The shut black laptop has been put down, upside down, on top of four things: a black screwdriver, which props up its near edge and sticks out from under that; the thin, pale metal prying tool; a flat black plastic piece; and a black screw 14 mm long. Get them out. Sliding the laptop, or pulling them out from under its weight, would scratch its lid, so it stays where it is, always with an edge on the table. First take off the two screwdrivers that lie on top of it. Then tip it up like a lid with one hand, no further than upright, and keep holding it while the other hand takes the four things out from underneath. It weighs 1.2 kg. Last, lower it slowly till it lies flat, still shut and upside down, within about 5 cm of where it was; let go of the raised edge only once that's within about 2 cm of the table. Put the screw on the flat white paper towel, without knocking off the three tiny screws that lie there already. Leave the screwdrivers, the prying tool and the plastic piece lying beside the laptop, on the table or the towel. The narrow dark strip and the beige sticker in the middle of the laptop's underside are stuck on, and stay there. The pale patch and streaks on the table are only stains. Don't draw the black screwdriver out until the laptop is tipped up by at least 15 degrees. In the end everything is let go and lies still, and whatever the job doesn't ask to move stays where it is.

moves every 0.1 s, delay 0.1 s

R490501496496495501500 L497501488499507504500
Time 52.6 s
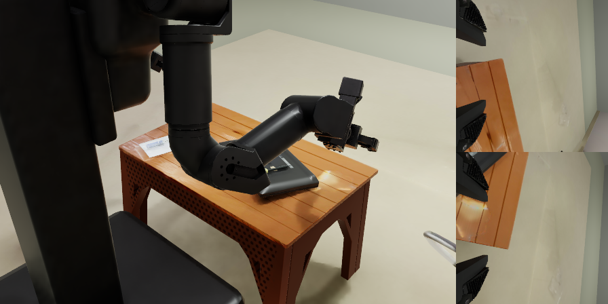C532 R584662524537560571589500454082e492618432 L463660637569558543553500415082e379618537

R480502492493490501500 L493502477499513509500
R476501490492488501500 L490502473499515512500
R474503491491488501500e515487474 L491502470499516511500
R475502491491488501500e517486476 L491502470499516511500e470483521
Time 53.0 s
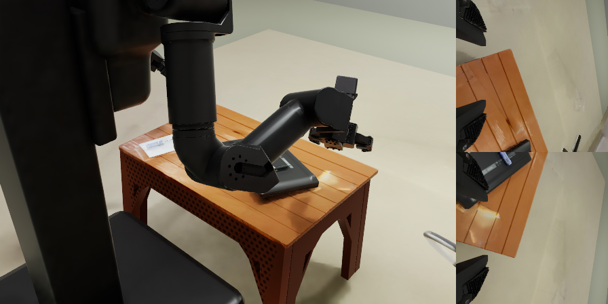C532 R575663520525568568595497468082e496615425 L461660627568568528535504406082e371614542

R473502491491488502500 L489504471498516512500e472482522
R473502491491488502500 L490503470498517512500
R475502491492488501500 L491502471499516511500
R475502491492488501500 L491502471499516511500
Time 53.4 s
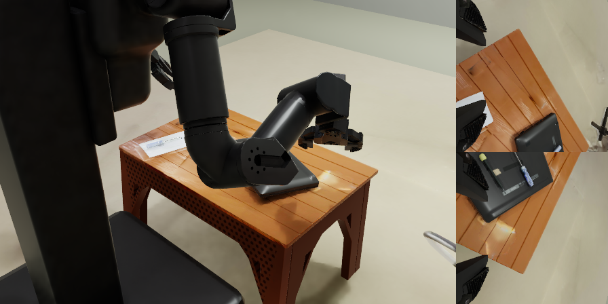C532 R565664516512577563599497485082e503609418 L457661615561579512512506401082e361608550

R474503490491488501500 L490503471498516511500
R476502491492489501500 L491502474499515510500
R479502493493490501500 L493501478499512509500
R484502494495492501500 L495500483500510507500
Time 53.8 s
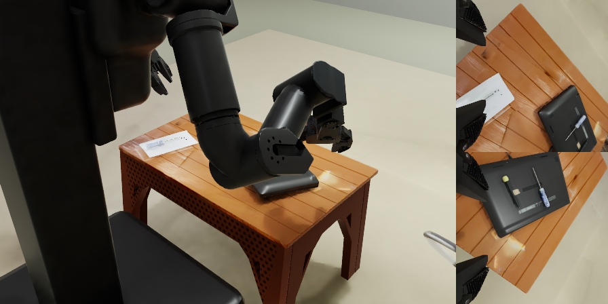C532 R556665512502584555600498501082e508605413 L453662604550587498491503400082e356601558

R491500497497496501500 L498500491500506504500
R493500497497497501500 L498500493500505503500
R492500498497496500500 L497500492500505503500
R492500498498496500500 L497500492500505503500
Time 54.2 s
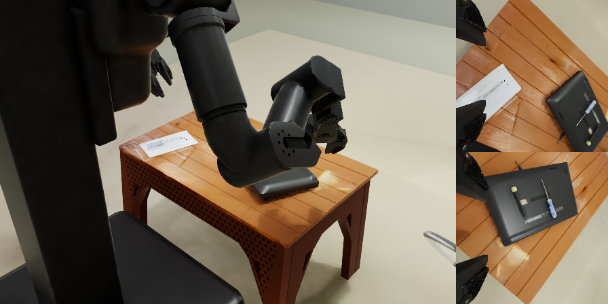C532 R552665511498586551600499506082e511602412 L452662600545589494483502402082e355598562

R492500498498497500500 L497500493500504503500
R493501497498497500500 L498500494500504503500
R493501498498496501500 L498500494500505503500
R494501498498496501500 L498499494500505503500
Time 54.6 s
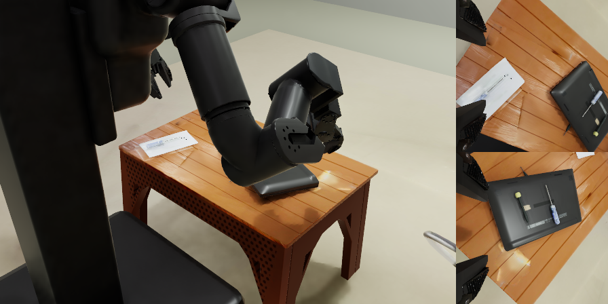C532 R549665510495588548599500511082e513601411 L451662597541591491477501403082e355596565

R496500499 L499499496500503502500
R498500500
hold
hold
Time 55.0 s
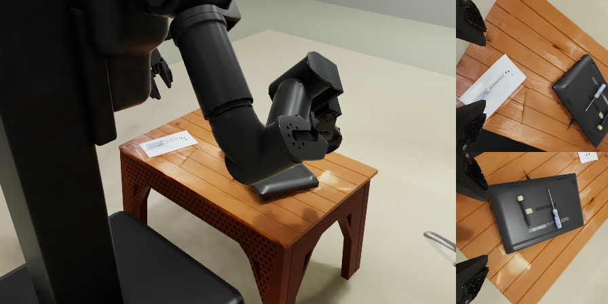C532 R549665509494588547599500513082e513601412 L451662596539591490474500403082e355595566

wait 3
R495503505501508499483
R491507509501516499483
R485508512502519500486
R488507512502519499493
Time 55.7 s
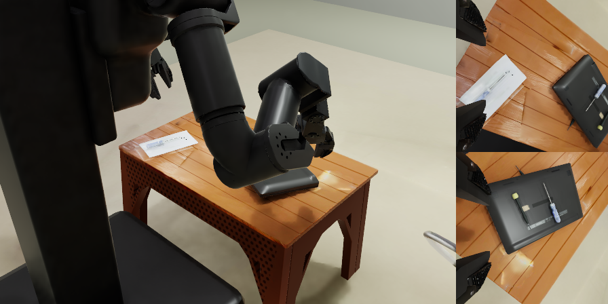C532 R546668512504588548600498494067e505607416 L451662596539591490474500403082e355595566

R487507512503519500500
R487508512503519500500
R487509511502519500500
R486508511502519500500
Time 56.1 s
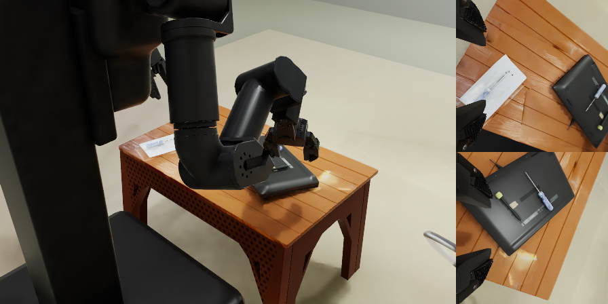C532 R542671517519586548594498467066e488615426 L451662596539591490474500403082e355595566

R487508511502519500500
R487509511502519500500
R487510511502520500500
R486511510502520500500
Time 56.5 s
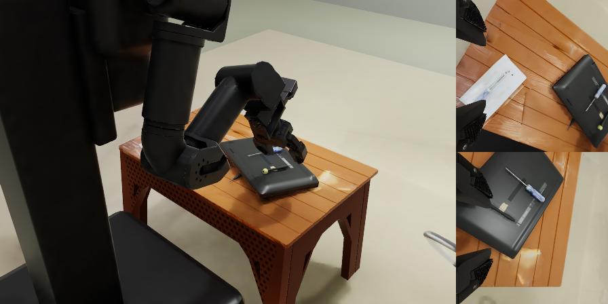C532 R537674522532584544582499443066e472619436 L451662596539591490474500403082e355595566

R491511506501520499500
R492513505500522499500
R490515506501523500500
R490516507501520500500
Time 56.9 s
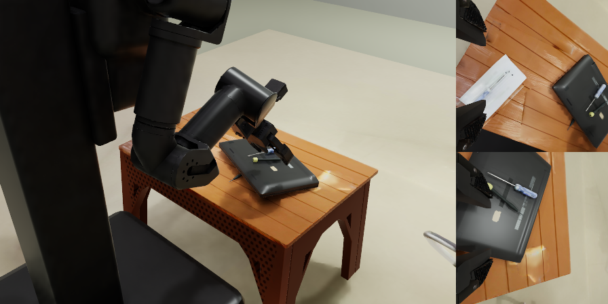C532 R534677526546582535562499421066e468618436 L451662596539591490474500403082e355595566

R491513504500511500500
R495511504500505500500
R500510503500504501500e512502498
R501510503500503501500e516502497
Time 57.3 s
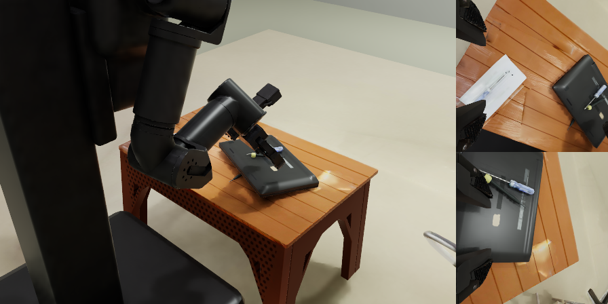C532 R532681528549582530552500415066e468618436 L451662596539591490474500403082e355595566

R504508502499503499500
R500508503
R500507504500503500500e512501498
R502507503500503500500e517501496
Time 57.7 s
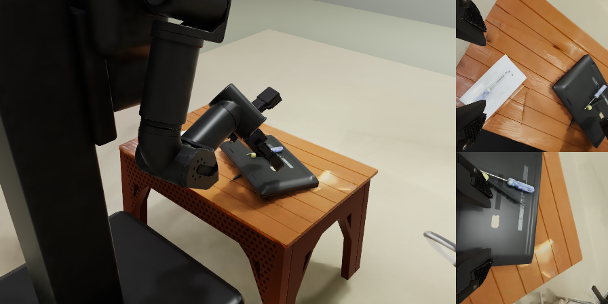C532 R533684530550582528548500412066e472619436 L451662596539591490474500403082e355595566

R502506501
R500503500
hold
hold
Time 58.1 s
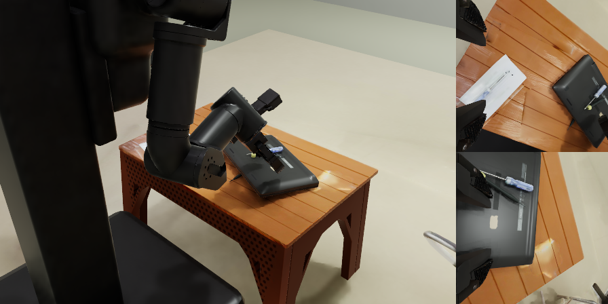C532 R533685530551582527548500412066e475619438 L451662596539591490474500403082e355595566

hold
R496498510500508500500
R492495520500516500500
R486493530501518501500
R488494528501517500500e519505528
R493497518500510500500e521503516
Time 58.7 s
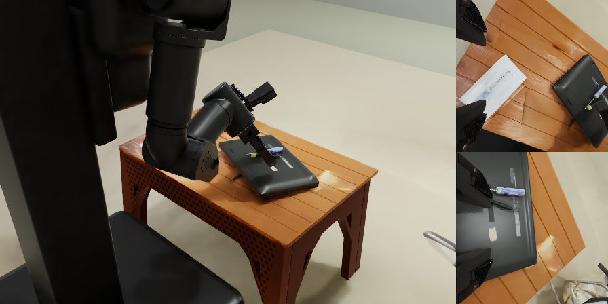C532 R530683538556582514524500403066e474621447 L451662596539591490474500403082e355595566

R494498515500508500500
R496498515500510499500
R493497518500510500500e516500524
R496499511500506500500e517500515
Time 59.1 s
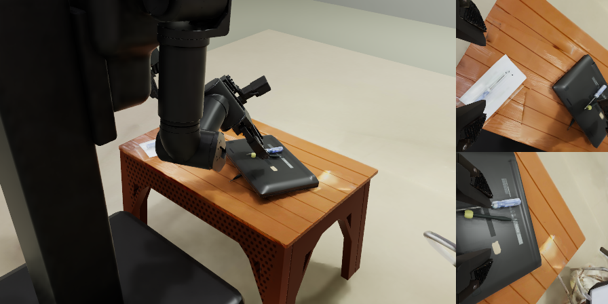C532 R528682544557582506510500401066e479621455 L451662596539591490474500403082e355595566

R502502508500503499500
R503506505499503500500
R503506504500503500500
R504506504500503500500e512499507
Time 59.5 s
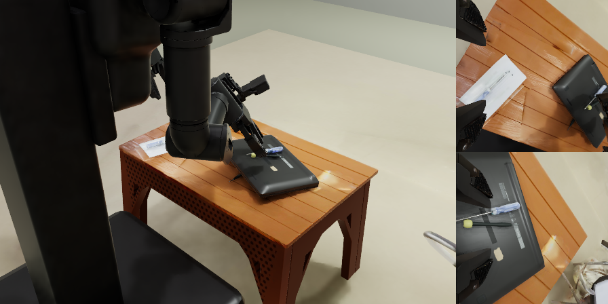C532 R529683547558582503506500400066e483621459 L451662596539591490474500403082e355595566

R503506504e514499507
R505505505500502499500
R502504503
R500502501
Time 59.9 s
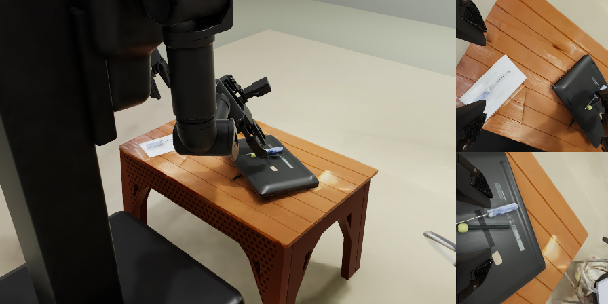C532 R530686548557582502503500400066e486621461 L451662596539591490474500403082e355595566

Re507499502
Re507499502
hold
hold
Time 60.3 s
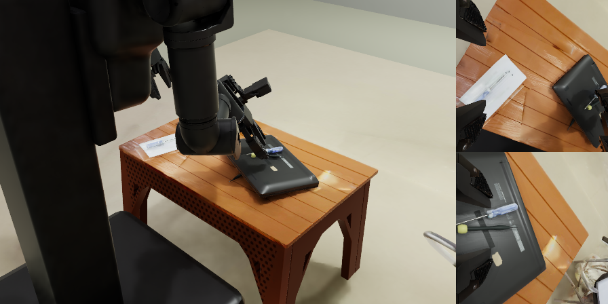C532 R530685548558582502503500400066e487621462 L451662596539591490474500403082e355595566

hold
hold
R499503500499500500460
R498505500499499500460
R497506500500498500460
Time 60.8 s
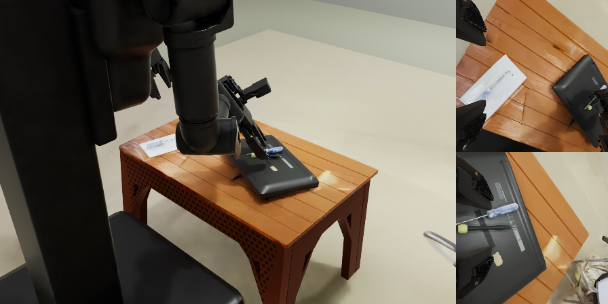C532 R529686548558582501503499400042e488621462 L451662596539591490474500403082e355595566

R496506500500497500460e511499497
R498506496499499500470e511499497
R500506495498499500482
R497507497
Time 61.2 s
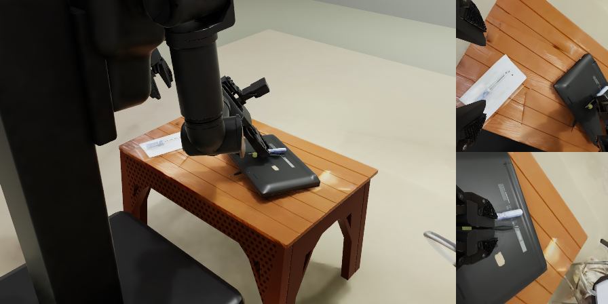C532 R530686549559581504505501400000e490620462 L451662596539591490474500403082e355595566

R496507495
R496507495
R496507495
R497497495
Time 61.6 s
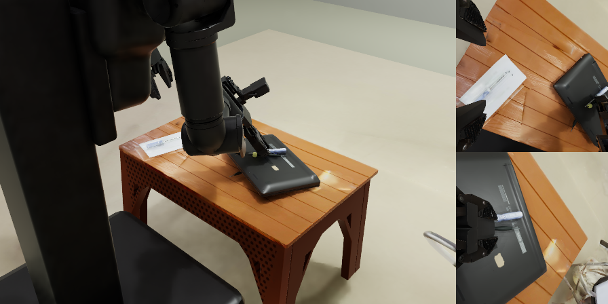C532 R530686549559581504505501400000e491620461 L451662596539591490474500403082e355595566

R498487495
R505478498
R513474502
R511483502
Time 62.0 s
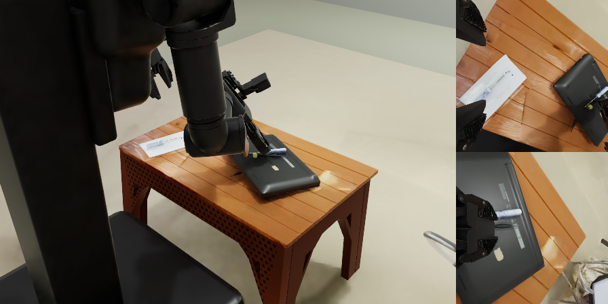C532 R531679548558581503506499400000e491620460 L451662596539591490474500403082e355595566

R503494500
hold
hold
hold
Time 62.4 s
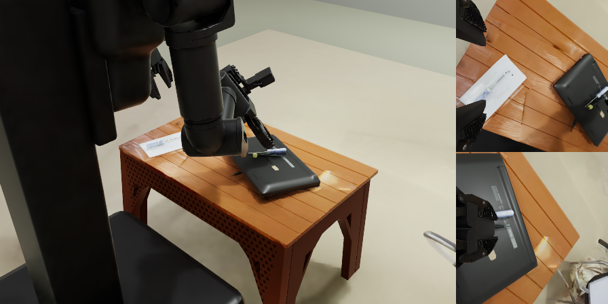C532 R532678548558582503506499400000e490621460 L451662596539591490474500403082e355595566

R495501501500500500540
R490503500500500500540
R486504500500500501540
R486505499500500501540
R487506500500500500529
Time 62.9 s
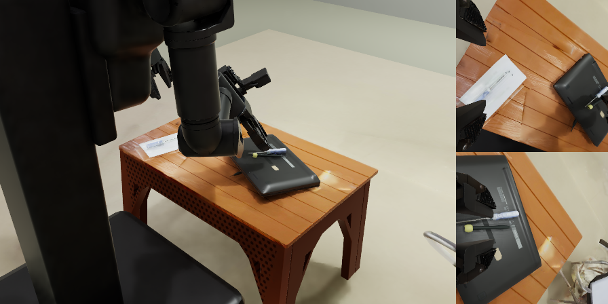C532 R528679548557582503505500400047e488621460 L451662596539591490474500403082e355595566

R488507499500500500519
R492509500500500500508
R497510500e508500500
R499507500e511499500
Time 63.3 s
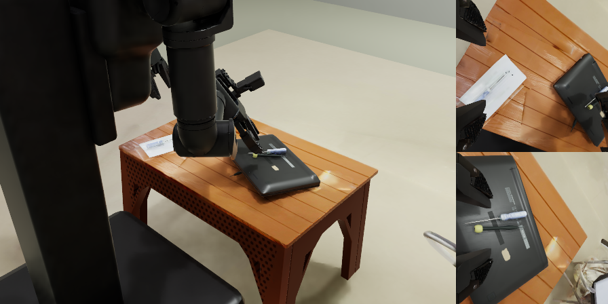C532 R524682548557582503505500400066e486621460 L451662596539591490474500403082e355595566

R503504500
R503505501
R503506500
R504505500
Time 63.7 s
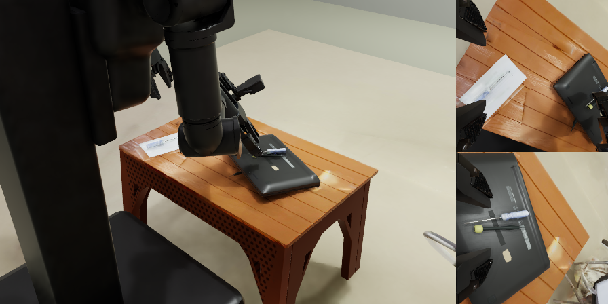C532 R525684548558582503506500400066e489621461 L451662596539591490474500403082e355595566

R505506500e510499500
R505505500e512499500
R503502501
hold
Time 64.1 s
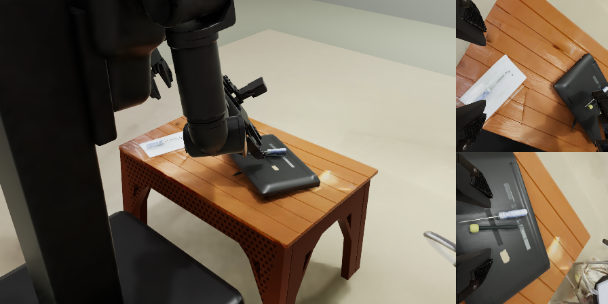C532 R527685548558582503505500400066e491620461 L451662596539591490474500403082e355595566

hold
hold
R503503500500499501460
R506506500500498501460
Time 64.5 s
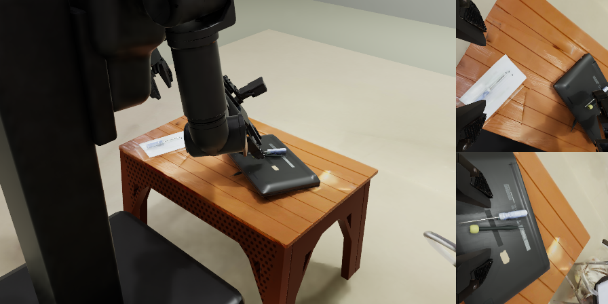C532 R527686548557582503506500400061e492620461 L451662596539591490474500403082e355595566

R509507500500497500460
R508507501500497500460
R505504500500499500471
R503505496499500500482e506499499
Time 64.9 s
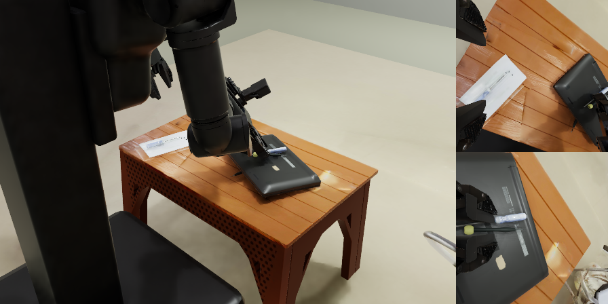C532 R529687550557582507509502400008e494620461 L451662596539591490474500403082e355595566

R501505494499500500493e506499498
R501505494498500500493
R501505494498500500493
R501505495
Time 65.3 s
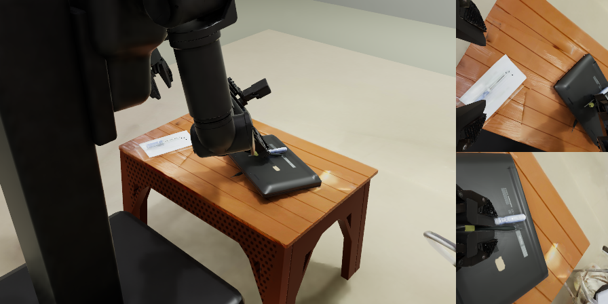C532 R530687550557582507510502400008e495620460 L451662596539591490474500403082e355595566

R501495494
R502485494
R508477498
R514474502
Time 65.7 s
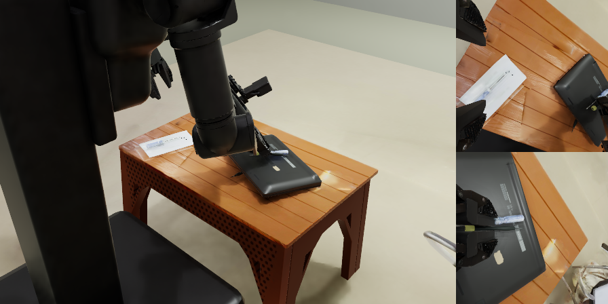C532 R530683548557582505510499400008e496620459 L451662596539591490474500403082e355595566

R512483502
R504494501
hold
hold
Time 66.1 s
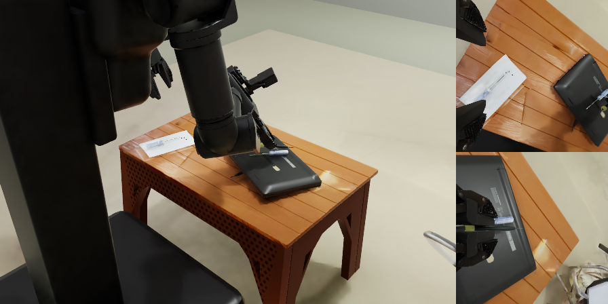C532 R533678548557582505509500400008e497620459 L451662596539591490474500403082e355596566

hold
R503501490500497500493 L513503494500497499484
R507503481501495500493 L526506487500495498484
R509505475501494499493 L535507480499496497486
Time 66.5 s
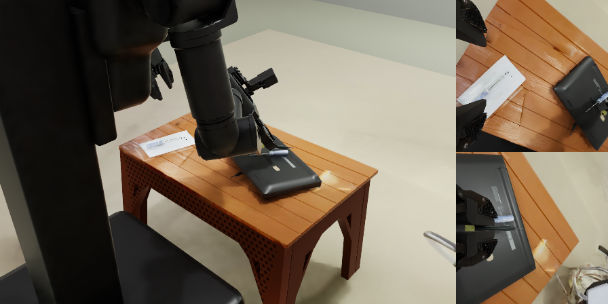C532 R535679545557582508513500401008e499619455 L455663594540591492478501402074e358598566

R505503484500495499493 L524504486500498498493
R504503484500495500493 L524504487500497498500
R506503481501494500493 L529506486500495498500
R508505474500494499493 L535507480499496497500
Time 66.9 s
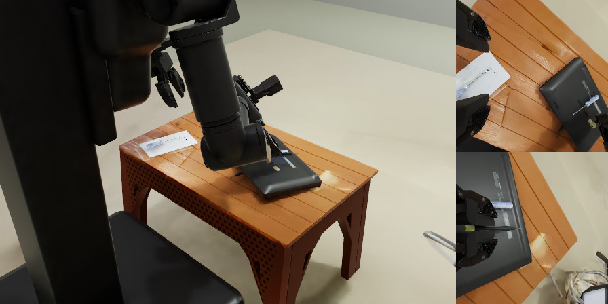C532 R537680537557581513521501402008e502618444 L465666589543590494484501401066e366605564

R504503484500496500493e496497479 L523504487500497498500
R504503485501495500493e495497479 L523504487500497499500
R507503481501494500493 L528506486500496498500
R510505473500494499493 L535507480499496497500
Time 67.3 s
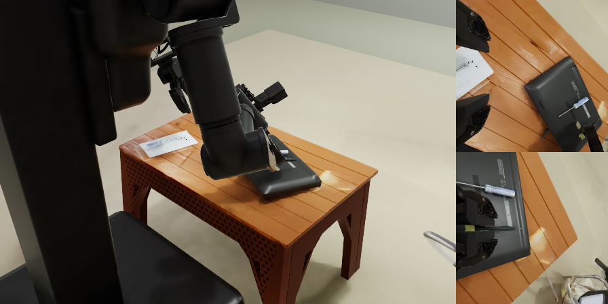C532 R540682530557580518529501404008e503616434 L476667583546589496489502401066e376610561

R505502484500496500493 L522506487499497499500
R504503483500496500493 L523505487500497499500
R506503481501494500493e502489475 L528506487500495498500e527514479
R509505474500494499493e503486471 L535507479499495497500e531515474
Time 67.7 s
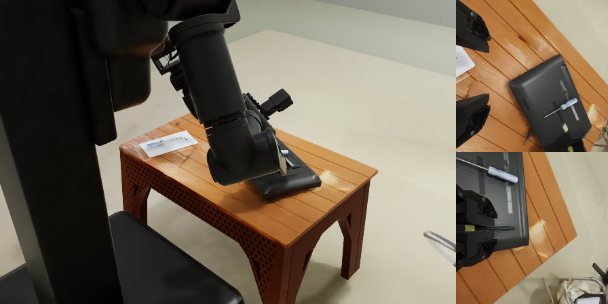C532 R542683522555580523536502407008e506612425 L486670578548588499495502400066e385615556

R506503483500496499493 L523506485499497498500
R506503483500496499493 L522505486499497499500
R507503481501494500493 L527506487500495498500
R509504474500494499493 L535506480499495497500
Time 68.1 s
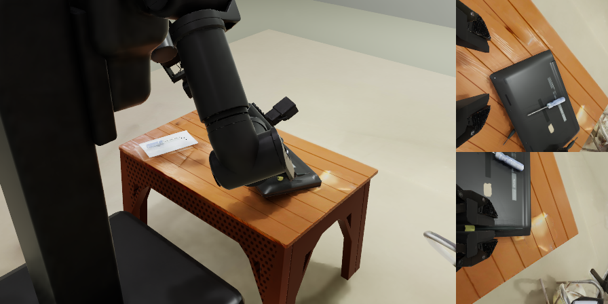C532 R545685515554580528543502410008e508606416 L497672573550587502501502400066e395619548

R506502483500496499493 L523505485499497499500
R505503484500496500493 L522506485499497499500
R507504482501495500493 L528506487501495498500
R509506477500494499493 L533507480500495497500
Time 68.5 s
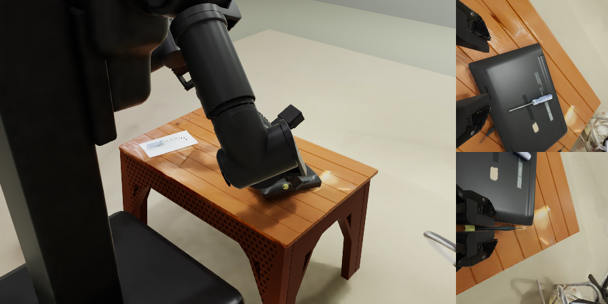C532 R547686507552579532549502413008e512600409 L507674568552585506507502400066e404620540

R504504484500496499493 L521506484499497499500
R505505485500497500493 L520507485498497499500
R505508484501496500493 L527508486500496499500
R508509480500496499493e501488489 L534507480499496498500
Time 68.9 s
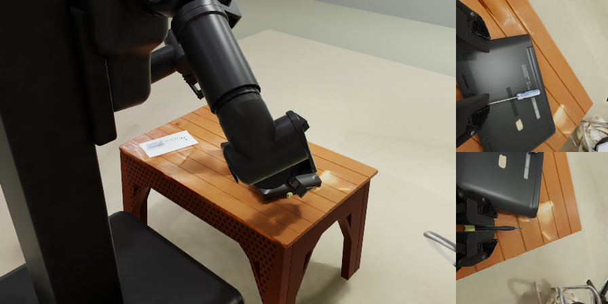C532 R549688501551578536555503417008e514595405 L517678562553584508513502401066e411620535

R504507486 L523502488499497498500
R504511492 L522503489499497498500
R503514497500499500493 L525507488500497498500
R502515496 L525507486500497498500
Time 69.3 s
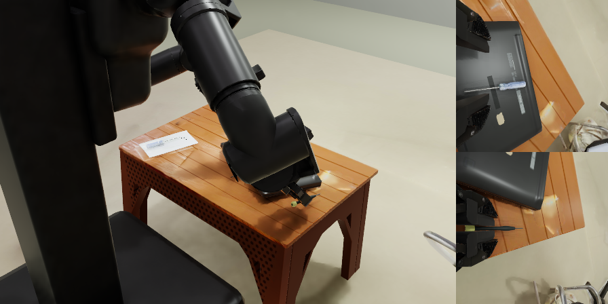C532 R550693498550578537557502418008e513593403 L527680557555583511518501402066e416619539

R502511498 L519505490
R501507499 L515506493
R501505500 L513508497500499500500
R501504500 L510508498
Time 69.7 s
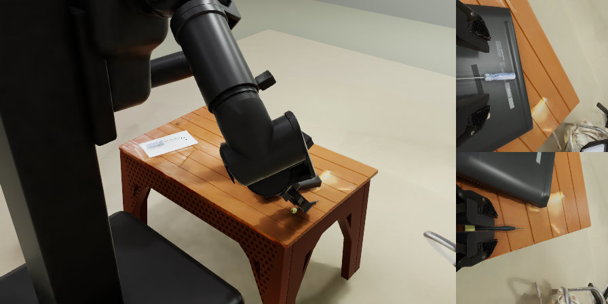C532 R550696497550578537558502418008e512595404 L533682554555582512521501402066e421617543

R501503500 L508506498
R500503500 L507505498
R500504499 L507504498
R499504499 L506504498e504496510
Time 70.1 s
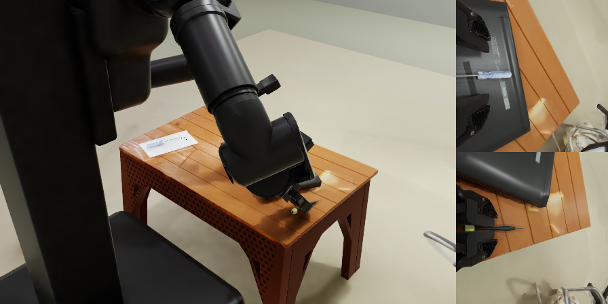C532 R551696498550578538557502418008e512595404 L536685554555583512521501402066e423616546

R499504498 L507504498500499499500e504496511
R499504498 L504504501
R499504498 L501503500
R498504498
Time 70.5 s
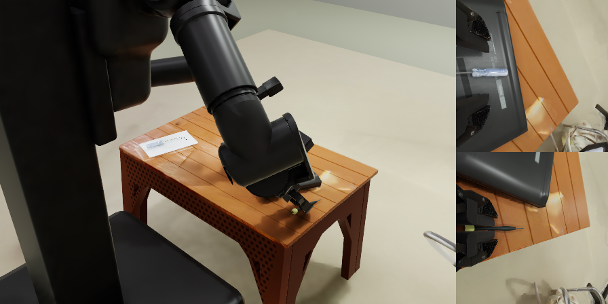C532 R551696498550578538557503418008e512595404 L538686554556582513522501402066e424615548

R498504497
R498504497
R498504497
R498504497
R498504497
R498504497
R498504497
R498504497
R498504497
R498504497
R498504497
R498504497499499500523 L500503500500499500460
R498504497499499500523 L500505501500498500460
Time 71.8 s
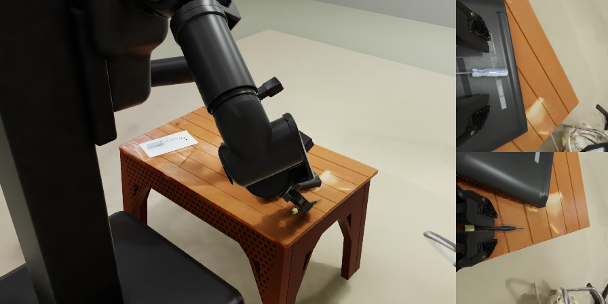C532 R551696498551577538558502418010e512595404 L538686554556582513522501402061e425615549

R498502497499500501519 L499507501499498500460
R500497500500500500508 L499508501499498501460e501497508
R500481500 L499505501500499501471e501496512
R498470499 L499502503501500500483
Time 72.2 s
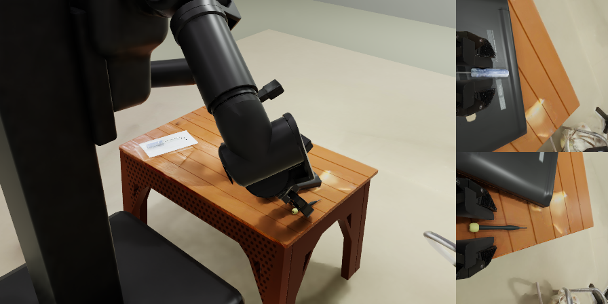C532 R550695496550579537558502418029e513594403 L538688553555582514524500403013e425614549

R498470501 L499500502501500500488
R498485501 L498501501500500500488
R500494501 L499501500500500500488e500498506
R500498501 Le500498506
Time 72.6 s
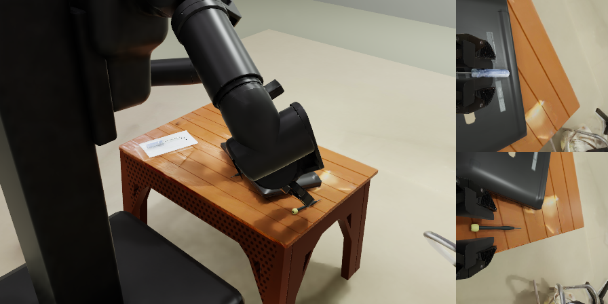C532 R549688496550578537558502419029e515590401 L538688553556582514525500403013e425614551

R501498501 L499500502
R501499501 L499492502
R501499501 L499485501
L500484500
